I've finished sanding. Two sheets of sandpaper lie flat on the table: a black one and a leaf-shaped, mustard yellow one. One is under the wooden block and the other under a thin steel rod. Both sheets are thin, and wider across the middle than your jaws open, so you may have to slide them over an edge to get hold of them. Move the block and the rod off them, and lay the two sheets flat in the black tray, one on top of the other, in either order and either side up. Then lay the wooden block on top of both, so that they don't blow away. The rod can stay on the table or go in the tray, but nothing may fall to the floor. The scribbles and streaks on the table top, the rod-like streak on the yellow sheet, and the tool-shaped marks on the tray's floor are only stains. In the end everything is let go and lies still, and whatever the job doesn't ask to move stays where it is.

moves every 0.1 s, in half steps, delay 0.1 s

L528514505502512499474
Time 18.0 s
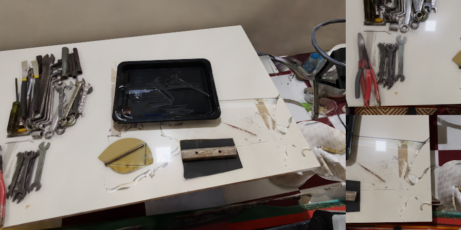C558 R588583323489587548598503518098 L410583293491589545599502516098

L554526511503524498474
L563528510503528498488
L571522508507532496500
L579522510510536497500
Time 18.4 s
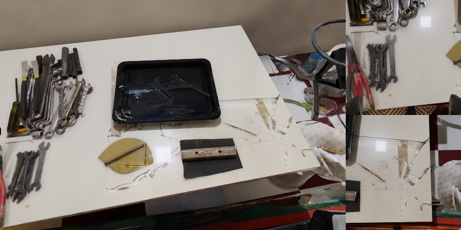C558 R588583323489587548598503518098 L417589295496589545600501506073

L576522508509536495500
L577524507507536496500
L579526510509538495500
L576524508509536495500
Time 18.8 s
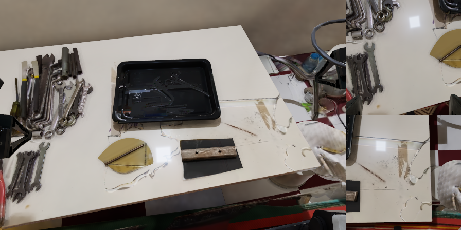C558 R588583323489587548598503518098 L429594297505588547599500488073

L577524507506536494500
L582524507508538493500
L575522506508536493500
L576526505506536494500
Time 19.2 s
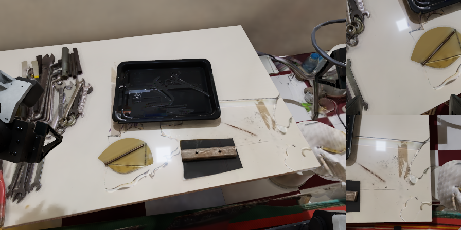C558 R588583323489587548598503518098 L442600299517587547595499468073

L582526507508538493500
L576524505506536494500
L575528503503538494500
L580534508503540494500
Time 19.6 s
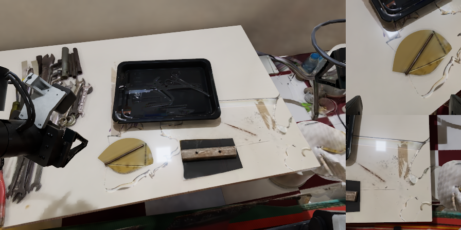C558 R588583323489587548598503518098 L452604300525585547589499454073

L575536506502538495500
L578536504502538495500
L582534507504540495500
L576532505502538495500
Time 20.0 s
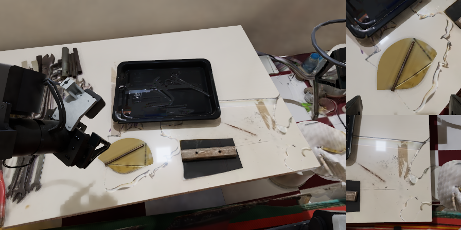C558 R588583323489587548598503518098 L464609302535583543579498439073

L577536502502538495500
L580536503503540494500
L576534501502538495500
L576536501502540495500
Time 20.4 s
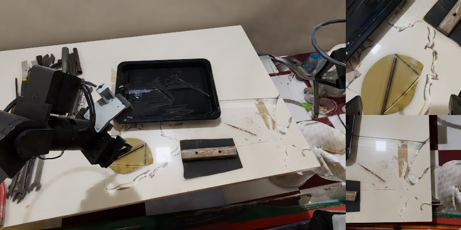C558 R588583323489587548598503518098 L475615304543582537567499425073

L580536503503540494500
L576530501503538494500
L578530500503540494500
L584526506505542493500
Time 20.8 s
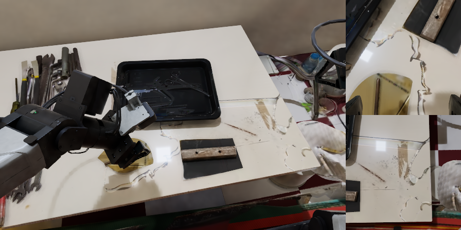C558 R588583323489587548598503518098 L486623305550582529553498415073

L578518509507540492500
L584510515510540490500
L585502516512540489500
L584502515512540489500
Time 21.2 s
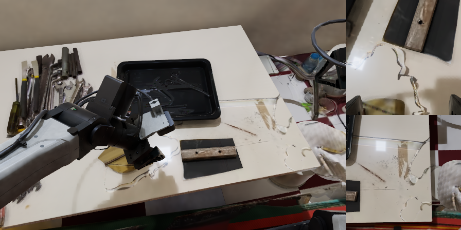C558 R588583323489587548598503518098 L496630305554582519537497407073

L560496509508530491500
L553492509508526491500
L551488513509524488500
L552490510507524489500
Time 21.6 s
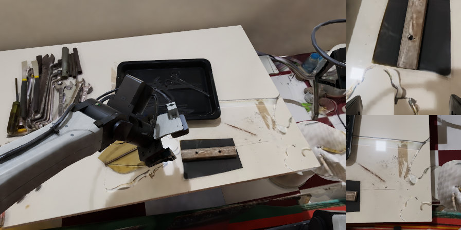C558 R588583323489587548598503518098 L504634306557581513524498403073

L548492507506522490500
L543488508506518490500
L541486507506516490500
L538486506507516492500
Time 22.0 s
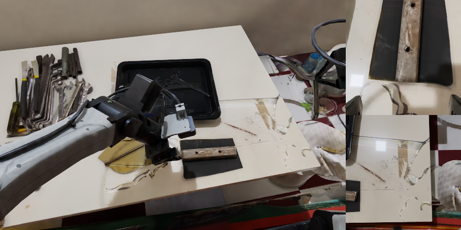C558 R588583323489587548598503518098 L508636307559580509517499401073

L538488506507516492500
L538488506506516490500
L532488505504514491500
L528484505504510491500
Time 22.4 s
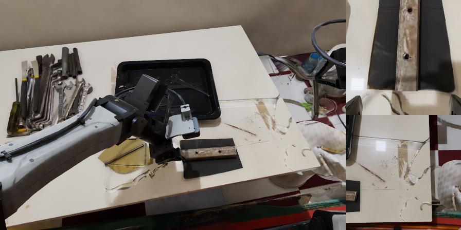C558 R588583323489587548598503518098 L511637307560580507513499401073

L524480505504508491500
L523480503504508491500
L523480503505508493500
L521480504505508493500
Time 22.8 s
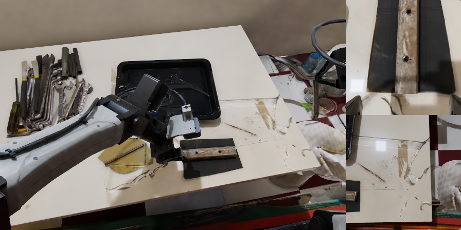C558 R588583323489587548598503518098 L511637307561579507511500401073

L517484502503506494500
L509492500
L504498500
hold
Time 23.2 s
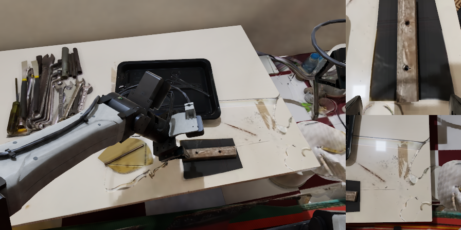C558 R588583323489587548598503518098 L513635308563577506509501400073

hold
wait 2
L525518500
L548534500
L550542495
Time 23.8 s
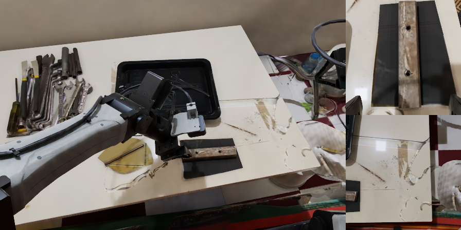C558 R588583323489587548598503518098 L517635308565576506507503400073

L548548496496496505500
L547544506498494504500
L543540508498492505500
L531544506497492506500
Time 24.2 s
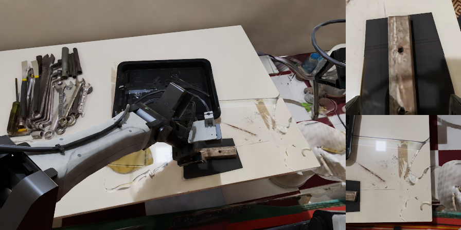C558 R588583323489587548598503518098 L527642307565575504504502400073

L520540507498492505500
L512536509498492505500
L507532508498492505500
L502526508500492504500
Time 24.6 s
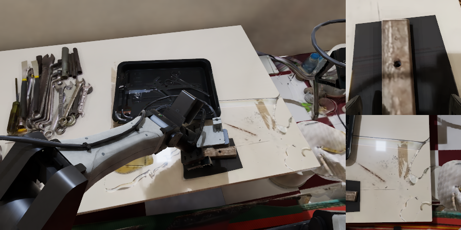C558 R588583323489587548598503518098 L532648306565576503504501400073

L499524507500492504500
L496526505500492504500
L493530504498492505500
L491534500498494508500
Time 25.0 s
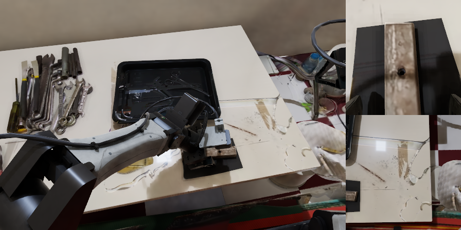C558 R588583323489587548598503518098 L534650308566575505504503400073

L487538498496494509500
L487532498496494509500
L487524498497494506500
L488518500498494505500
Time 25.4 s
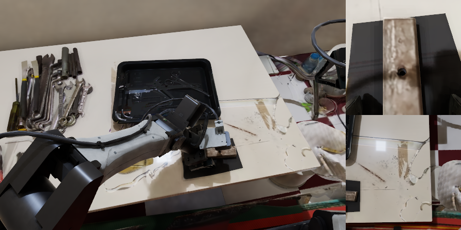C558 R588583323489587548598503518098 L534653308565575504504502400073

L487518498497494506500
L486520496497494506500
L486518496497494506500
L486518496497494506500
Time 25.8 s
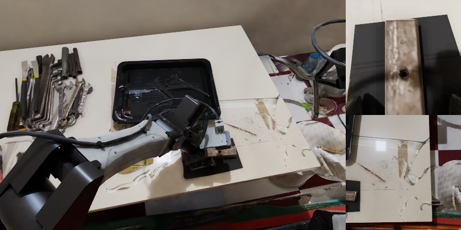C558 R588583323489587548598503518098 L534653308565575505505503400073

L488518495497496506500
L491512496
L492510498
L493510495
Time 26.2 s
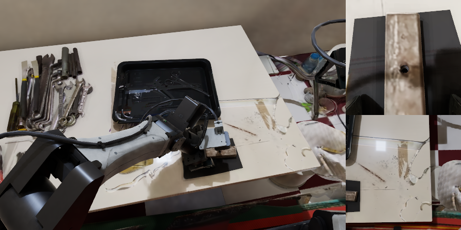C558 R588583323489587548598503518098 L534654308565576506506502400073

L493510495
L494510497
L494500497
L494492497
L494492497498498504460
L495490498499498503460
L497492495498500501460
L499492494497502499466
